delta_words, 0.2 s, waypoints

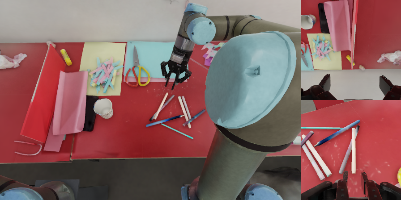R 92 706 386, -24 83 -51, -90 0 43, 26. L -407 347 295, -1 89 45, -100 -1 0, 87. Camera 754, 1 91 41, 100 -1 0

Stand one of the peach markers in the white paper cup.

R down 24 tipaway 0 close 6
